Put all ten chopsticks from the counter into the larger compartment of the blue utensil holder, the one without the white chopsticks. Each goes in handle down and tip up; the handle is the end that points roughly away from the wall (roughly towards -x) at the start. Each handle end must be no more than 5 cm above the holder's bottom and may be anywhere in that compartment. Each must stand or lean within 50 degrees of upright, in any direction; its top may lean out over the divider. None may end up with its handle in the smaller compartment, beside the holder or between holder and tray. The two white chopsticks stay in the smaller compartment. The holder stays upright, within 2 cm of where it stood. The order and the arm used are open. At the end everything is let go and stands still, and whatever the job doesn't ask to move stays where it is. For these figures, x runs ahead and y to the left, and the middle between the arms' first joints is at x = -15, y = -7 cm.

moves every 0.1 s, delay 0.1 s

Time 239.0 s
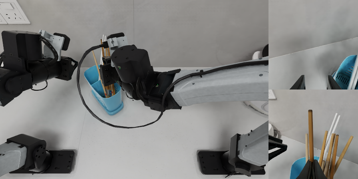C556 R477589340441524577581518556004 L446600346521559578597500474028

R501507500
R501503500
hold
hold
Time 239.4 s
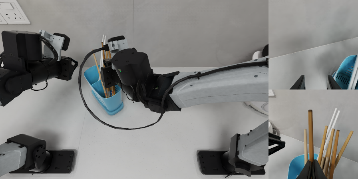C556 R477591340441525577581517556004 L446600346521559578597500474028

hold
R501500500500500500540
R501500499500500500540
R510502491498501498525
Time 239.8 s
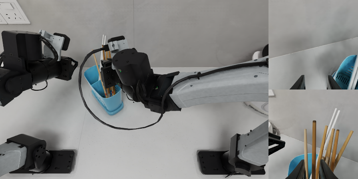C556 R477591340441525577581517556042 L446600346521559578597500474028

R519503482497502497500
R527499472492502493500
R532490466488503491500
R530483468485503490500
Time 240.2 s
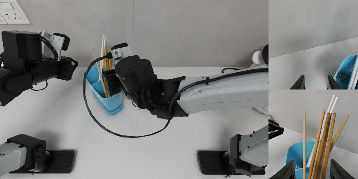C556 R482593334443531576582514556044 L446600346521559578597500474028

R529485470482503488500
R527486473481503486500
R530488472480502485500
R528485473484501488500
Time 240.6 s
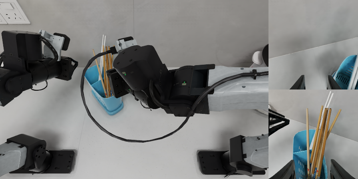C556 R487586325447546571583515553044 L446600346521559578597500474028

R525480474487500492500
R519486481491500495500
R513491487494501497500
R510496493496501498500
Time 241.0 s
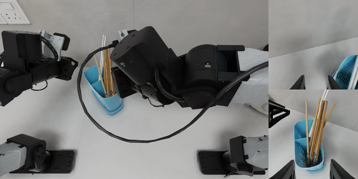C556 R492581319451557566585513552044 L446600346521559578597500474028

R507496495
R505492497
R503491497
R502490498
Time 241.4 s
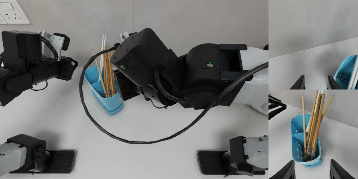C556 R494582318453560565585512551044 L446600346521559578597500474028

R501492498
R501495499
R500498499
hold
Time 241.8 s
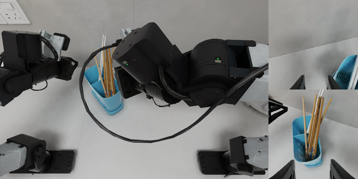C556 R494580318452559565585514550044 L446600346521559578597500474028

hold
hold
hold
hold
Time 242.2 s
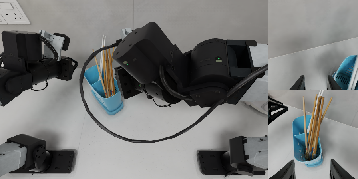C556 R494580318452559565585514551044 L446600346521559578597500474028

hold
hold
hold
hold
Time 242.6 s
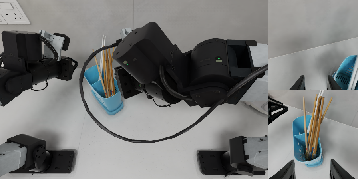C556 R494580318452559565585514551044 L446600346521559578597500474028

hold
hold
hold
hold
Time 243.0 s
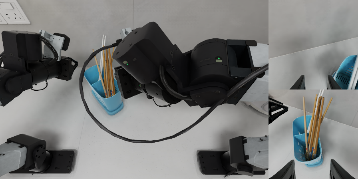C556 R494580318452559565585514551044 L446600346521559578597500474028

done
